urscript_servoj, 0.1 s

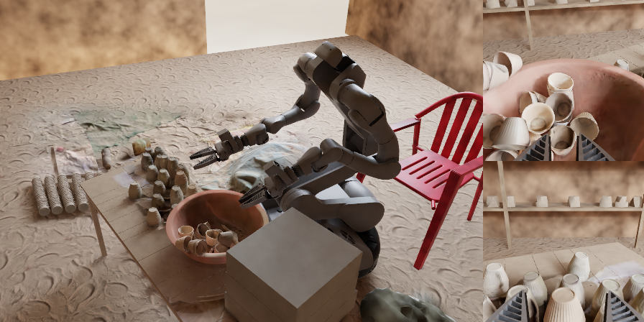R joints -80 -24 -11 -129 23 -18 -27, 535 -230 160, 96 -5 -29, -5 -100 0, 73. L joints 88 6 4 -160 -1 63 -2, 440 163 193, 84 -14 -52, -17 -99 0, 24. Camera 912 1414 1310, -29 -77 -56, -94 35 0
servoj([-1.3948, -0.4274, -0.1839, -2.2441, 0.3947, -0.3186, -0.4718]) # right
rq_move(99) # right
servoj([1.5369, 0.1059, 0.0738, -2.7859, -0.0180, 1.0933, -0.0348]) # left
rq_move(204) # left

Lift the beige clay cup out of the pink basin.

servoj([-1.4642, -0.4793, -0.0490, -2.4809, 0.5576, -0.6148, -0.4749]) # right
rq_move(95) # right
servoj([1.3058, 0.1010, 0.1721, -2.6699, 0.0024, 1.2642, 0.0065]) # left
rq_move(203) # left
